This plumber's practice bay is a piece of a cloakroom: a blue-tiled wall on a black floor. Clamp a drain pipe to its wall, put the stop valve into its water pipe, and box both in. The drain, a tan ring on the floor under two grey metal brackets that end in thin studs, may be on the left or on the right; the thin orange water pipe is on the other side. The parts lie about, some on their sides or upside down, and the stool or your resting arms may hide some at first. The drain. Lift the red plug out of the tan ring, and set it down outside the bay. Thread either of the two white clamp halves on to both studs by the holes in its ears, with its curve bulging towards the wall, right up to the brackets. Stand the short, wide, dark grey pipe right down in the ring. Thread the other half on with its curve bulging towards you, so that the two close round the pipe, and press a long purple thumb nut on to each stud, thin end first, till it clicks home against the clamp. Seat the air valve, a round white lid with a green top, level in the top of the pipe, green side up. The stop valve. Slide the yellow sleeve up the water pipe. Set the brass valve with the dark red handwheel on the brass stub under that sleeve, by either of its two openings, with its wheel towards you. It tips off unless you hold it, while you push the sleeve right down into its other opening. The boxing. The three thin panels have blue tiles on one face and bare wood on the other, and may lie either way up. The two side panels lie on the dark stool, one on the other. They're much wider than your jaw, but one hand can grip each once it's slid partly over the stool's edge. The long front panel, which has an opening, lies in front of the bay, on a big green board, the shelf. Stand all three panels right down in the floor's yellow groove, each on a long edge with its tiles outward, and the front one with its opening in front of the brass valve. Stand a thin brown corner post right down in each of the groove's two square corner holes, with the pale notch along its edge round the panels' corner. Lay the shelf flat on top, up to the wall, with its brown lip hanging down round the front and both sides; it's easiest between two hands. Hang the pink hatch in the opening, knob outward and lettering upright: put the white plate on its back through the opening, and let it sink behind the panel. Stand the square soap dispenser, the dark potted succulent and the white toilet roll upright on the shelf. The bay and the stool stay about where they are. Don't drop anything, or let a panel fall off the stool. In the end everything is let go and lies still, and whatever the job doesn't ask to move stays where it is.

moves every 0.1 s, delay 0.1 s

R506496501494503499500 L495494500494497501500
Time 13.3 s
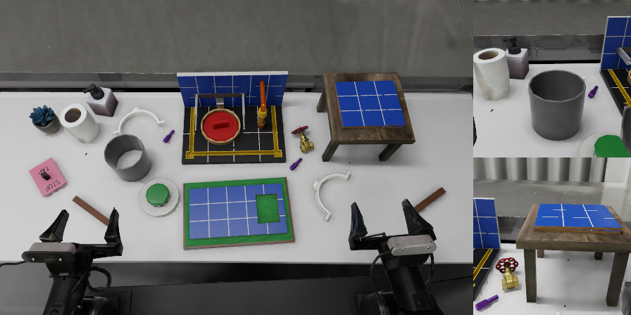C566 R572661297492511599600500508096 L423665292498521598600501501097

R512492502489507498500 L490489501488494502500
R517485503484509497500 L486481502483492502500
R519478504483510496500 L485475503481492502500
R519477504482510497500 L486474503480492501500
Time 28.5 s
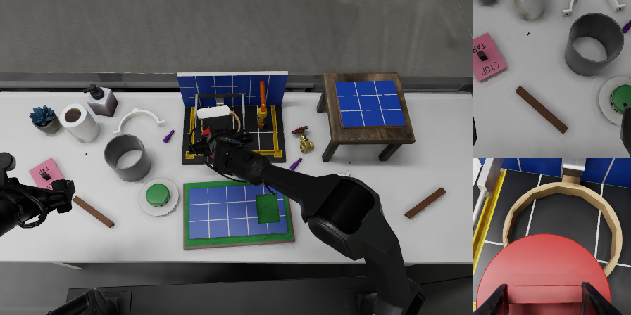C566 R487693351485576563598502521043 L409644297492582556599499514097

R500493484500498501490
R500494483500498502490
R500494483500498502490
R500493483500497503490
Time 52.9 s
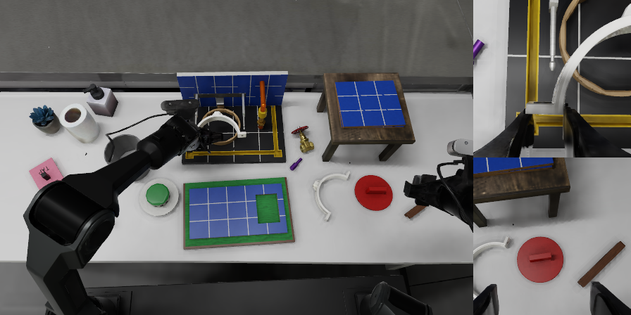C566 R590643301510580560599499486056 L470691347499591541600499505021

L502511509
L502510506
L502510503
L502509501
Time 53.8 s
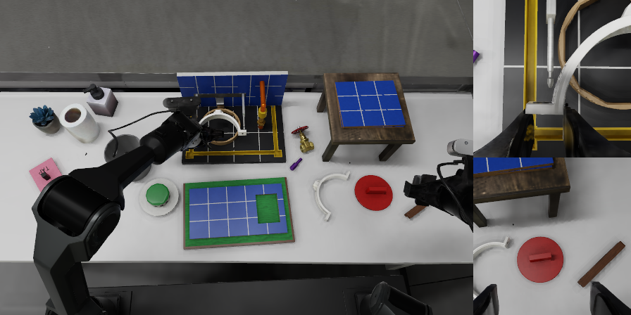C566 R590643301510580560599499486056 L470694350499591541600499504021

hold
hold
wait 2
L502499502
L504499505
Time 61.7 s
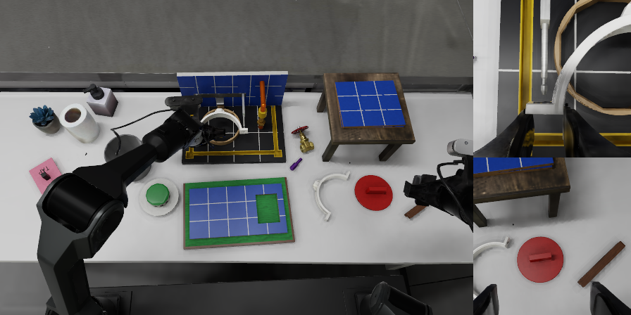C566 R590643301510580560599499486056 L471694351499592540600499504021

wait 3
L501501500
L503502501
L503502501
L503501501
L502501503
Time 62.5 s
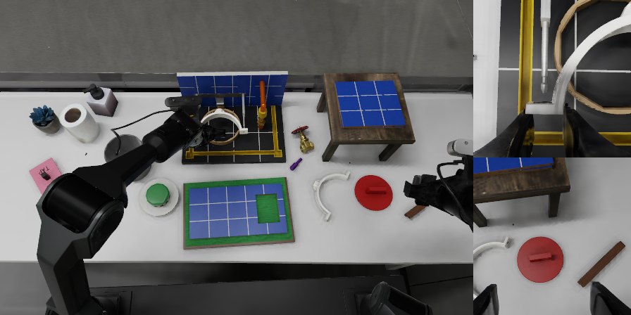C566 R590643301510580560599499486056 L471694351499592540600499505021

L501502504
L501502505
L500503505
L499503505
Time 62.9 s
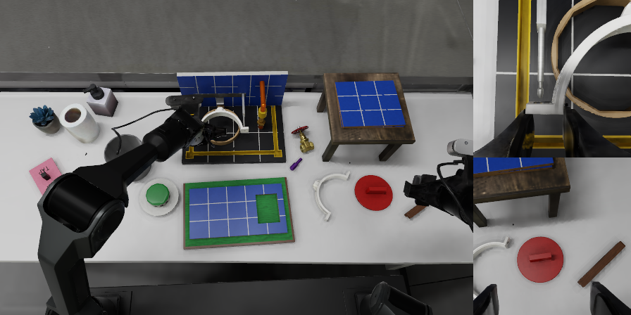C566 R590643301510580560599499486056 L471694352500591541600499504021

L500502506
L500502508
L500502510
L500501511
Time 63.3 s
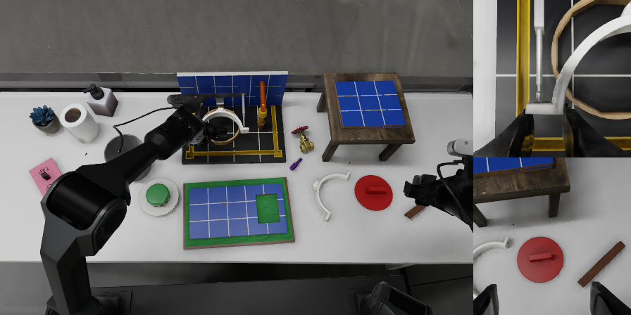C566 R590643301510580560599499486056 L471694352499592540600500503021

L500499513
L500499516
L499498518
L499497521503499498490
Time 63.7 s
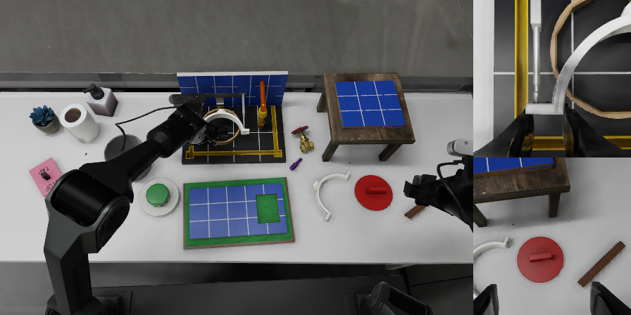C566 R590643301510580560599499486056 L472695352498593537600501503021

L499496524504499497490
L500500500500500500490
L500500500500500500490
L500500502
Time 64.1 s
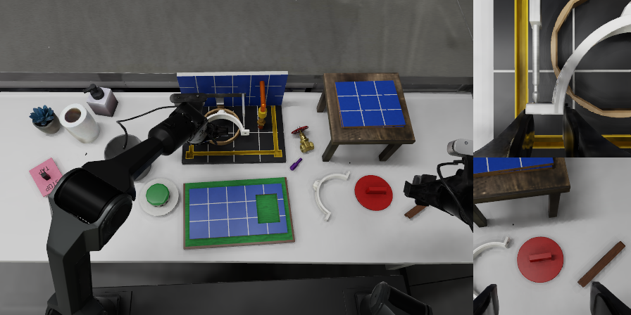C566 R590643301510580560599499486056 L472696352497594535600502503021

L499499502
L499499502
L500499499
L500499496501500499490
L500499495
L498497496503499498490
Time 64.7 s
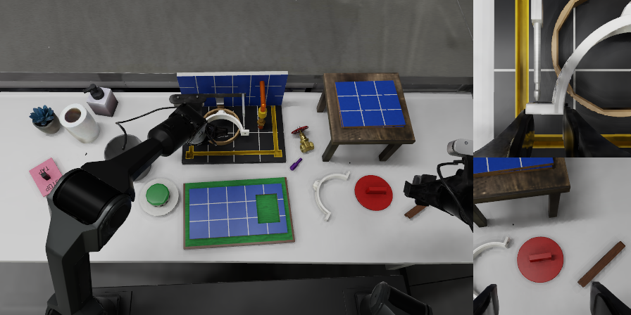C566 R590643301510580560599499486056 L472696352497594535600502503021

L497495497505499496490
L498496499504499497490
L499497500503500498490
hold
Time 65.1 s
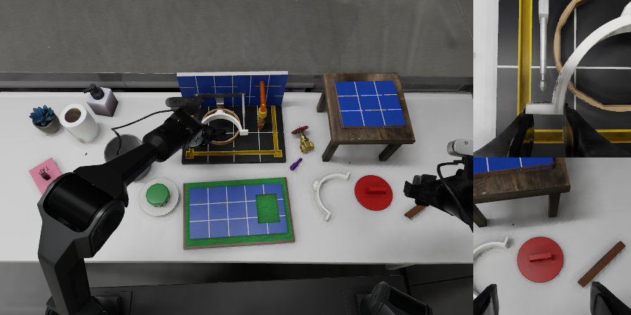C566 R590643301510580560599499486056 L471694351500592539600499504021

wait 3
L499501502
L499501503
L499501503
L499501503
L499501504
L499501505
L499501506
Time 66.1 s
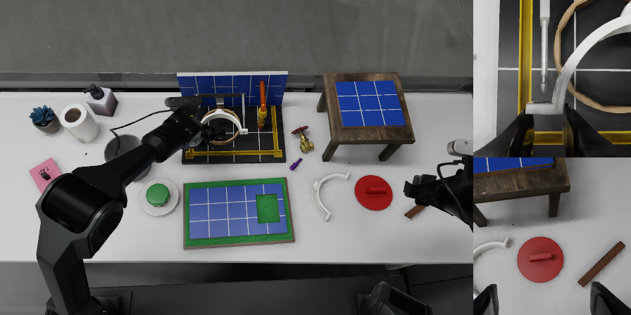C566 R590643301510580560599499486056 L471694351500592540600498504021

L500501506
L500502506
L500503506
L499503508
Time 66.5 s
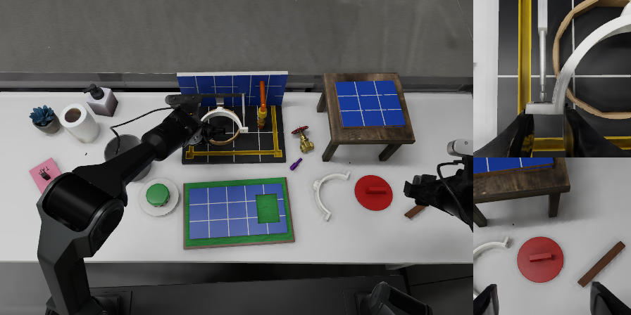C566 R590643301510580560599499486056 L471694352500591541600499502021

L499502510
L499500511
L500499510
L500499510
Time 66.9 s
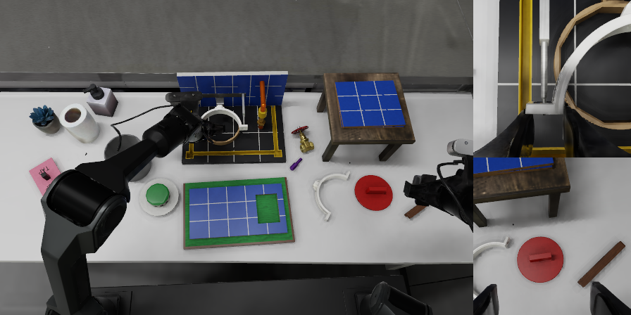C566 R590643301510580560599499486056 L471694354500591541600499503021

L500499509
L500499509
L500499509
L500499509
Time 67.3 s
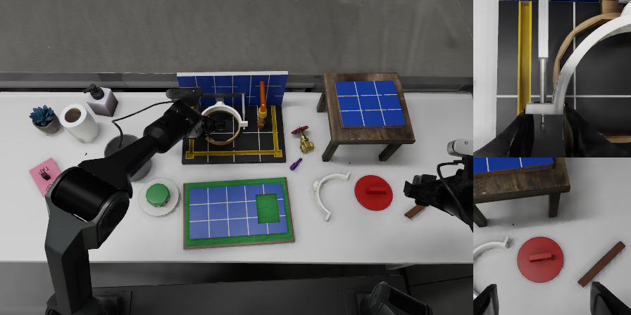C566 R590643301510580560599499486056 L471694357500591541600499503021

L500499509
L499499509
L499499508
L500499508
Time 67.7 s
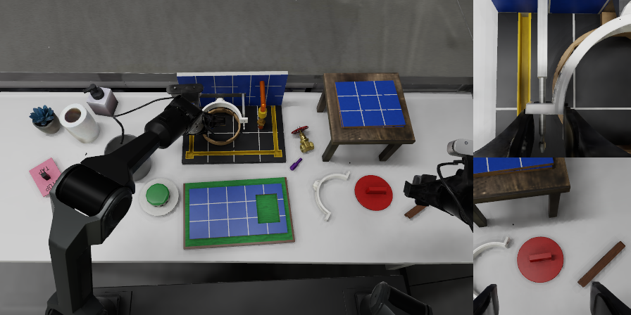C566 R590643301510580560599499486056 L471694360500591541600499503021

L500498509
L500498508
L500498508
L500498508
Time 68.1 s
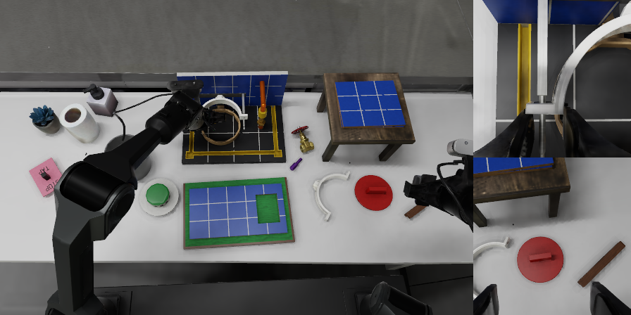C566 R590643301510580560599499486056 L471694363500591541600499503021

L500498506
L500498504
L500498504
L500498504
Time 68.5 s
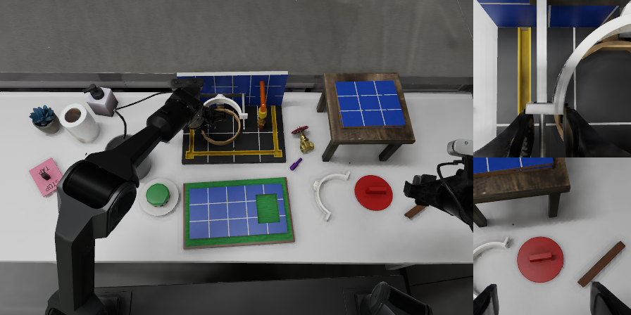C566 R590643301510580560599499486056 L471694364499592540600500502021

L500498504
L500498503
L500498503
L500498503
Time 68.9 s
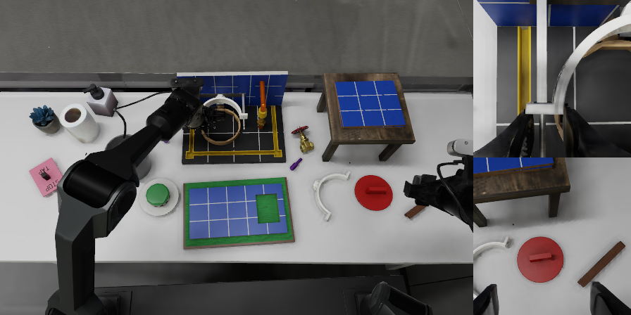C566 R590643301510580560599499486057 L471694364500592539600500502021

L500498503
L500498503501499500514
L500498503501499500510
L500498503501499500506
L500502497
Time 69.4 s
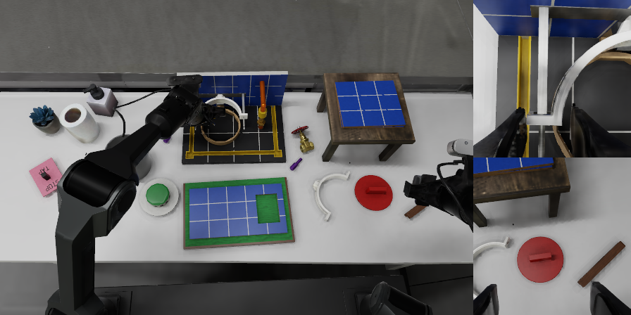C566 R590643301510580560599499486057 L471693366501591541600497505030

L501504494499502502500
L501504494499502502500
L500499487
L501493482
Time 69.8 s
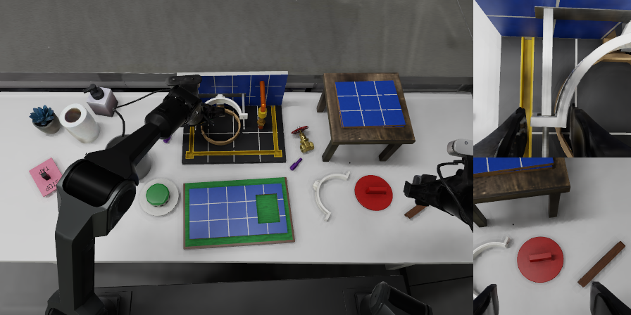C566 R590643301510580560599499486057 L470694366500591541600498505030

L498483474
L494475469
L482476471
L473480475
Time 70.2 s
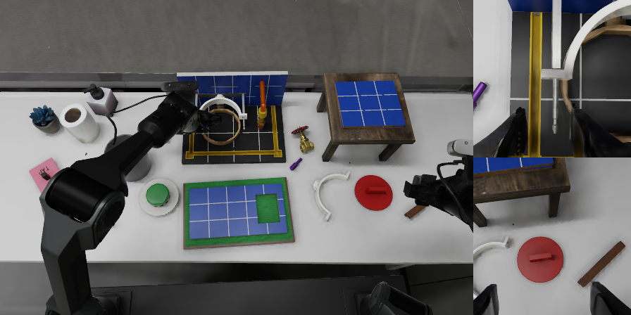C566 R590643301510580560599499486057 L468689357499592540600499504030

L471486481
L467490481501501501500
L467492478
L470494478
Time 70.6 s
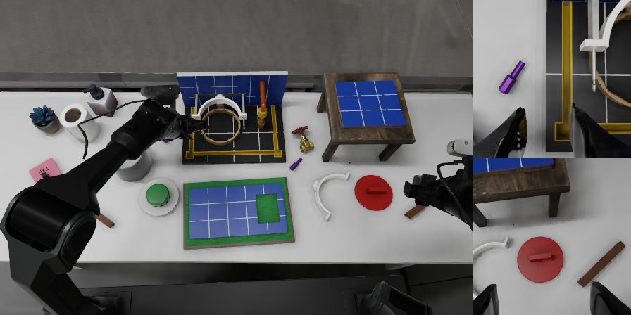C566 R590643301510580560599499486057 L458682349499591542600500504030

L470496477500501500494
L472498476500501500494
L474501477
L483503484
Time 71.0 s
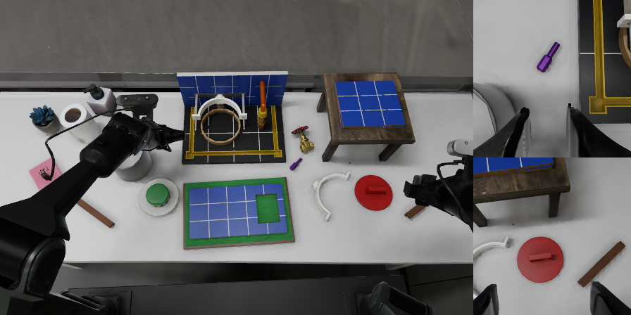C566 R590643301510580560599499486057 L448678341498590544600500503025

L487505486500500499500
L489507487
L489508487
L491508489
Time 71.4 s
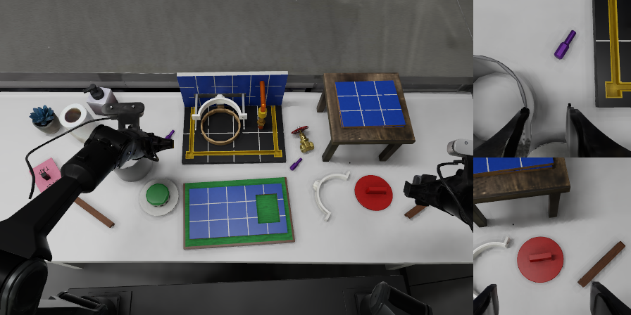C566 R590643301510580560599499486057 L443677336499589545600500503025

L493508491
L495509492
L495509493
L495510494
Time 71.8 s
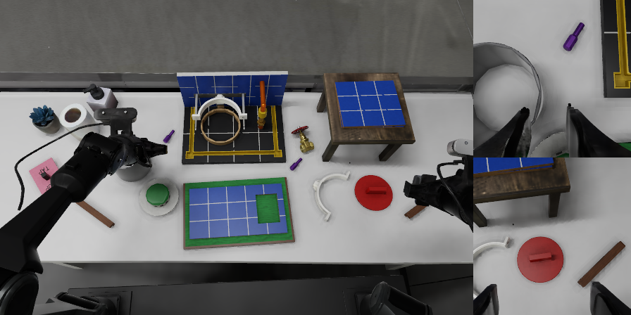C566 R590643301510580560599499486057 L440676333499589546600500503025

L496510494498500500500
L497510495
L499509497
L500510499
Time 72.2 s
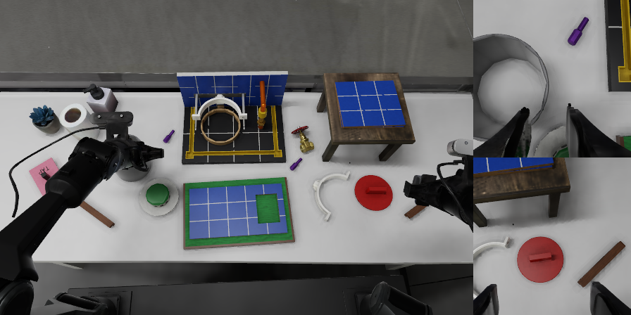C566 R590643301510580560599499486057 L438676331499589546600500503025

L500510500
L500510500
L501510500
L501509499
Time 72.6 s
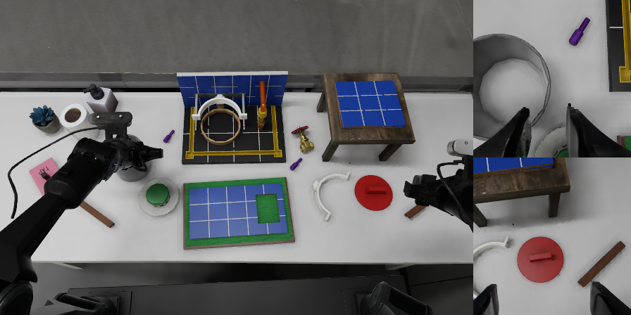C566 R590643301510580560599499486057 L438676331499589546600500503025

L501508499
L501506499
L501503500
hold
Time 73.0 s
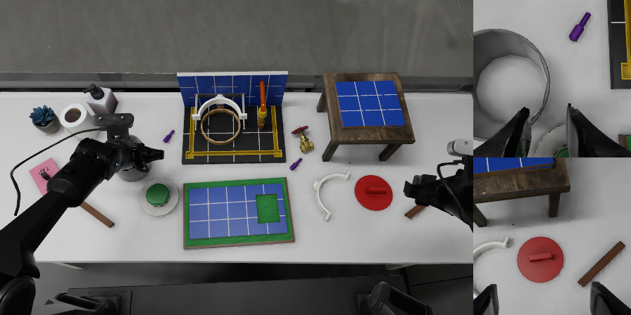C566 R590643301510580560599499486057 L438678331499589545600500503025

hold
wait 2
L500511505501501500500
L501519509
L500523511501502500500
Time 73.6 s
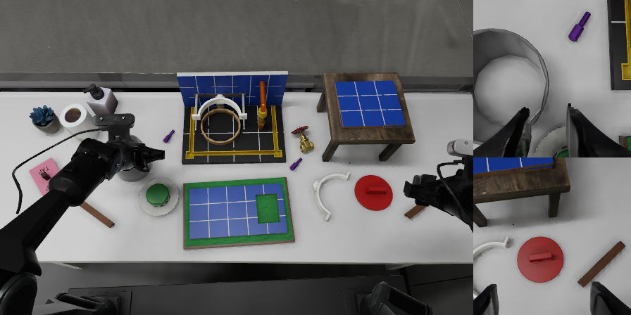C566 R590643301510580560599499486057 L438679331499589545600500502025

L500517509
L499513508
L499511507
L499510506
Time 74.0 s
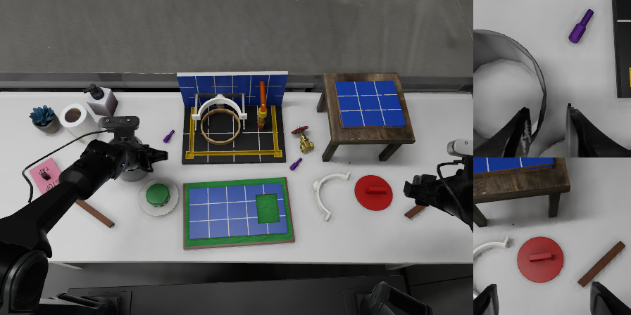C566 R590643301510580560599499486057 L439686334500589545600499501025

L499508505
L499506504
L498505504
L498505504
